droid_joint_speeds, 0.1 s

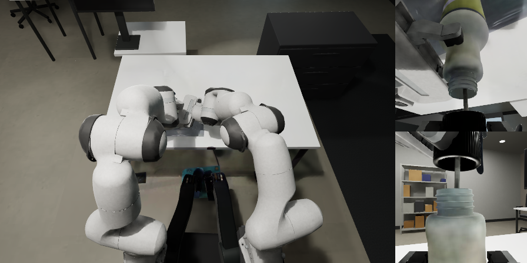R joints 16 47 3 -97 120 112 -106, 652 122 150, 30 95 0, 95 -30 1, 43. L joints -15 17 3 -118 -106 161 -16, 648 132 237, 65 -44 -62, 55 83 -2, 33. Camera -161 41 1122, 56 -3 -83, -5 -100 1

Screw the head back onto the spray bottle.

[0.00, 0.00, 0.00, 0.00, 0.00, 0.00, 0.00, 1.00, 0.08, 0.00, -0.08, 0.01, 0.01, 0.02, 0.01, 1.00]
